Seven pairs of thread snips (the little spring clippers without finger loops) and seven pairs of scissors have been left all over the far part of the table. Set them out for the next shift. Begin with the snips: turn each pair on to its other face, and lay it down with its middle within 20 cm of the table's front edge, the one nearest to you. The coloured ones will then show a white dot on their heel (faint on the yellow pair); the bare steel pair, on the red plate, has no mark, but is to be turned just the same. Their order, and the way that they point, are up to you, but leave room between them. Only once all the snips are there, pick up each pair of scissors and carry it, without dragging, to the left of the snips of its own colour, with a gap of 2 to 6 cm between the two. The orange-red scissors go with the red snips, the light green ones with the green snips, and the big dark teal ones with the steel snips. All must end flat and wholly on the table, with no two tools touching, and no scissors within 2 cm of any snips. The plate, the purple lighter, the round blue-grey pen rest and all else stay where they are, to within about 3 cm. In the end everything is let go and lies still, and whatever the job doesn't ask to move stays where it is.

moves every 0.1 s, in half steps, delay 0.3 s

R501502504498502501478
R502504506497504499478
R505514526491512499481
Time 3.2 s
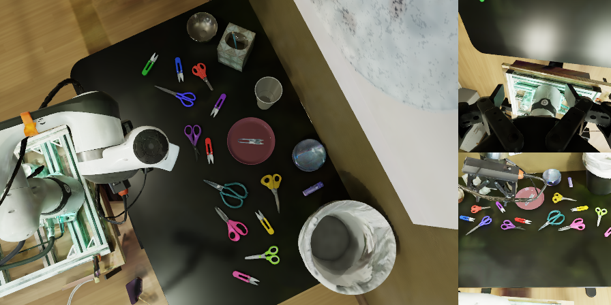C583 R429750282463592513539528412089e341661242

R507524546484522497491
R513544582475538494500
R518562608465550491500
R520588633460560488500
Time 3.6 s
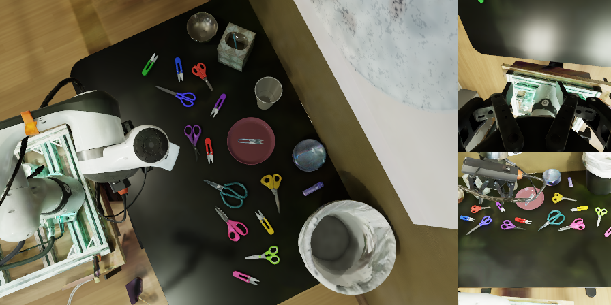C583 R429751284464592512537526411068e342661243

R522608645458568487500
R524626646456572483500
R529638642456574481500
R533642641457574479500
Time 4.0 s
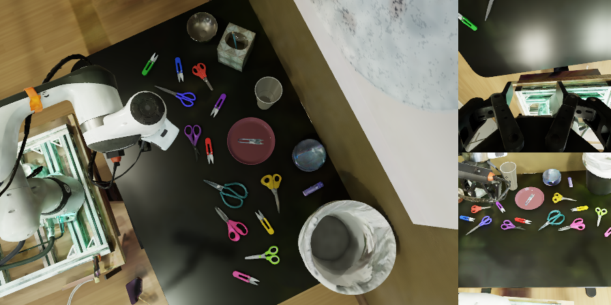C583 R431760299471596505515509401068e347661248

R539642645459576478500
R543640650462576475500
R547642655463576472500
R548644659466576469500
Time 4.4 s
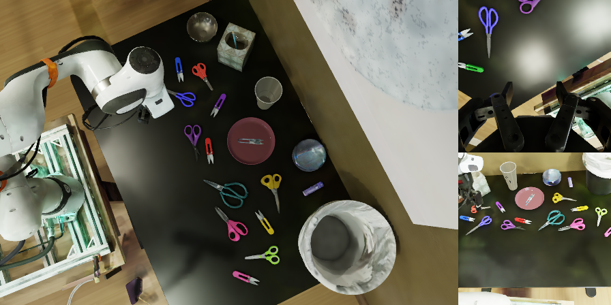C583 R433780320481598492478488403068e361663259

R549648661468576467500
R549650661470576462500
R552650660469576460500
R553646655471574457500
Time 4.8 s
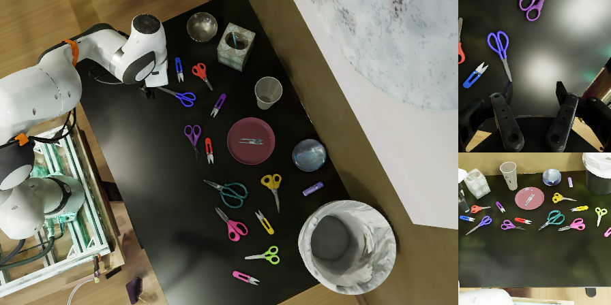C583 R436801342489597480442478422068e378672276

R552640651471574457500
R550624633473564458500
R547612619478554461500
R542588587483540470500
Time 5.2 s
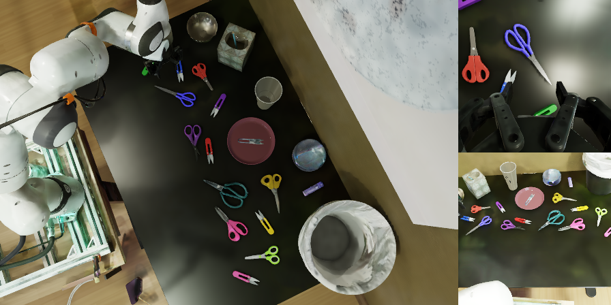C583 R440823364498596471414484452068e388692298

R536568562488528477500
R531540536491518486500
R524520519493510492500
R518502511494508496500
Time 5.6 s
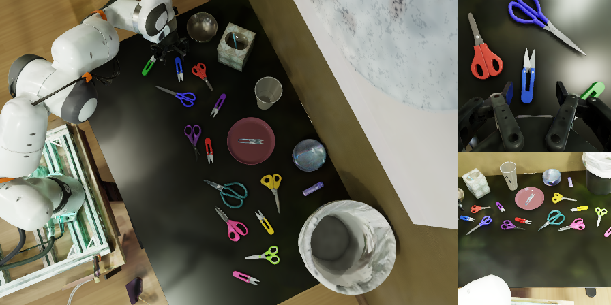C583 R443840380505592462403496477068e389716315

R513494506494506496500
R506492504495504498500
R503492501495504498500
R502494499495504498500
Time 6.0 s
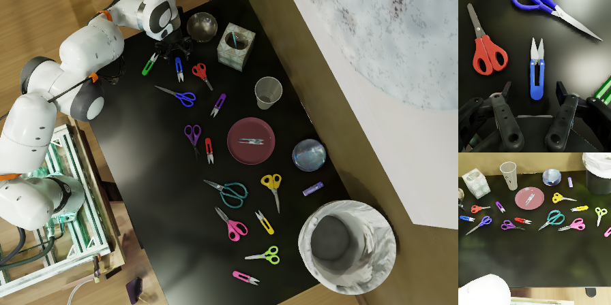C583 R446845383506592460402499481068e389727318

R499494498495504498500
hold
hold
hold
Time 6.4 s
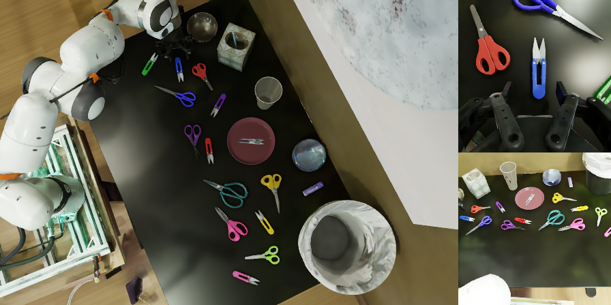C583 R446844383506591460402499482068e389728318

hold
hold
hold
hold
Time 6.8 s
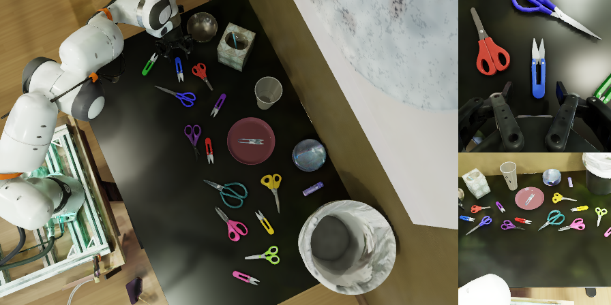C583 R446844384507591458401500483068e388729318

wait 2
R498500501
R496500501
R491500505
R487502506501498502500
R488506508
R488508508
R491512505
R493516504
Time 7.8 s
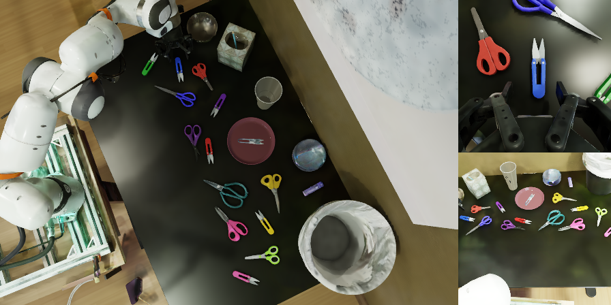C583 R446844384507590458401500483068e388729319

R496518506
R498518507
R499518509e492518507
R499518509e490518508
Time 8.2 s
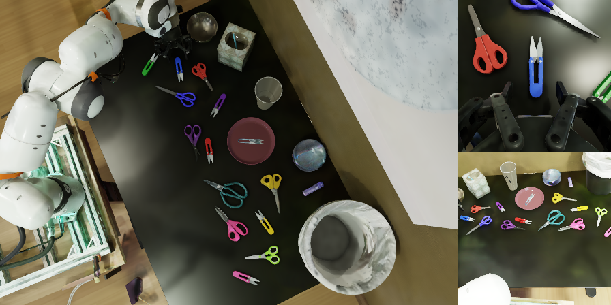C583 R445845384507590458402500482068e388730319

R499518509
R499520509
R501520508
R503520508
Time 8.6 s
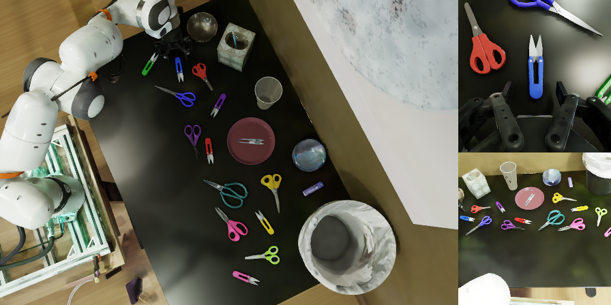C583 R445847384507590457401500483068e387732320

R503520509
R503520509
R501520510
R501520510
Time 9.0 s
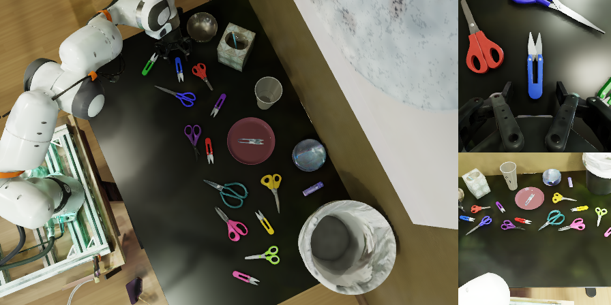C583 R445849384508590457401500483068e387734320

R503520509
R500500500500500500500
R500500500
hold
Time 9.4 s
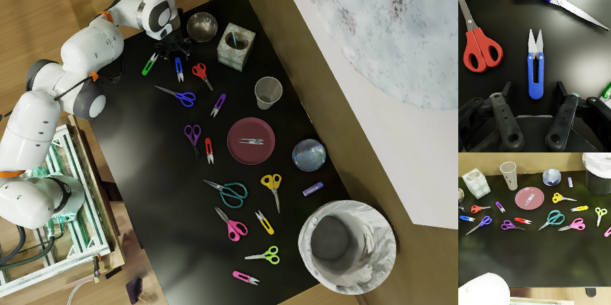C583 R445851384508590457401500483068e387736320

hold
hold
hold
R498498501501500502460
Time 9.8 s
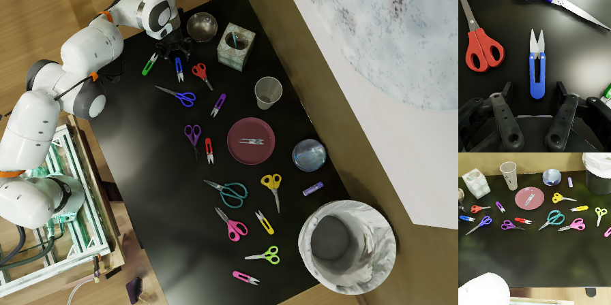C583 R445850384508590457401501483068e386736320

R498494501501500502460
R498492501501500502460
R499490498501500502460
R501492496501500502460
R502494495501500502466
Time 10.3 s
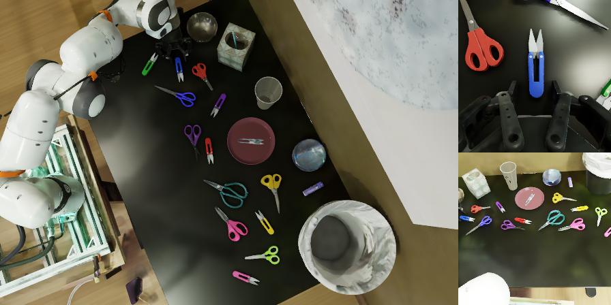C583 R445850385508590457401501484050e386736321

R501494496501500502476
R501494496501500502480
R499496496501498502480
R499496496501498502480
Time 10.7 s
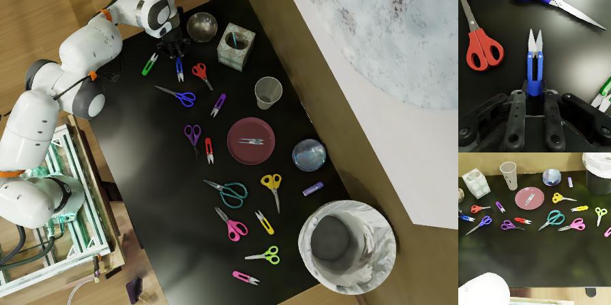C583 R445849385508590456401501484021e386736321

R499496496
R499496496
R499486496
R499476498
R499444498
R499416498
R494392494500496506490
R485376488499494511490
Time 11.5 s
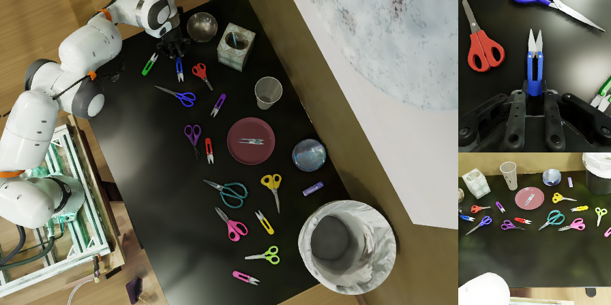C583 R445848385508590456401501484021e386734320

R461384479496484527490
R438398474495476542490
R411434467499462564490
R394466462502452580490
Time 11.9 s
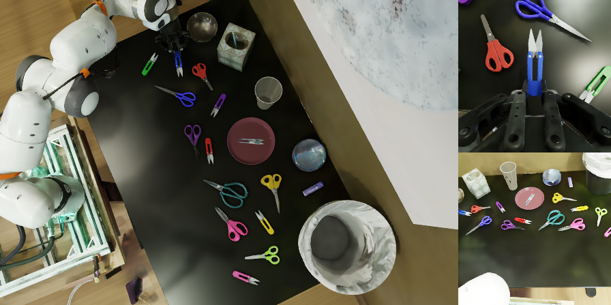C583 R445833386507590457402499482021e386725319

R384488457508446592490
R380498457514444597490
R380500457522444600490e540504476
R378498459526444601490e539512478
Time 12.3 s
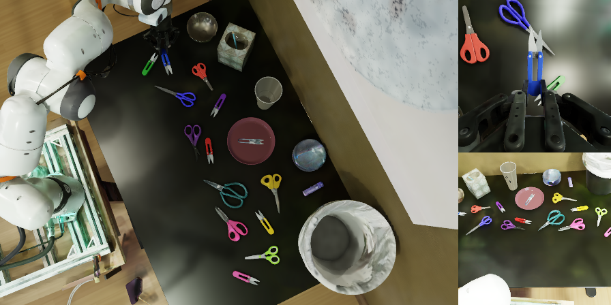C583 R432822382487589456412469464021e387717316

R379496461534446600490
R378498465539450601490
R380502465545456601490
R383506466549460601490
